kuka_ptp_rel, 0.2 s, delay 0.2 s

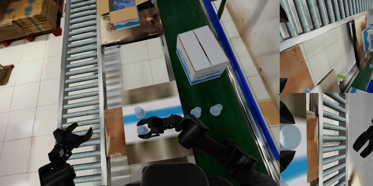R joints -16 -19 44 -128 7 52 59, 299 132 166, -3 85 -52, 100 4 0, 51. L joints 27 27 46 -132 15 52 -54, 368 443 185, 76 -31 -56, -37 -93 1, 94. Camera 160 -2 1032, 38 12 -92, -9 -98 -16

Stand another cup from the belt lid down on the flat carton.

R: PTP_REL {A1 -0.01, A2 -0.02, A3 0.05, A4 0.31, A5 0.04, A6 -0.36, A7 -0.07}
R: GRIP(28.6)
